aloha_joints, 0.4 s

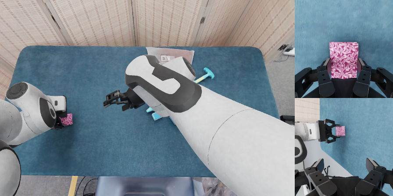R joints -8 8 33 -130 63 130 -77, 447 107 217, -14 75 -65, 12 -64 -76, 85. L joints -3 20 19 -141 -17 159 62, 449 400 21, 0 0 -100, -97 -23 0, 53. Camera 207 -26 864, 39 1 -92, 2 -100 -1
[-0.051, 0.343, 0.329, -2.468, -0.291, 2.776, 1.086, 0.62, -0.138, 0.135, 0.579, -2.264, 1.106, 2.260, -1.341, 1.00]

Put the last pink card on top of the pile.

[-0.053, 0.322, 0.331, -2.480, -0.289, 2.772, 1.086, 0.15, -0.138, 0.135, 0.579, -2.264, 1.106, 2.260, -1.341, 1.00]
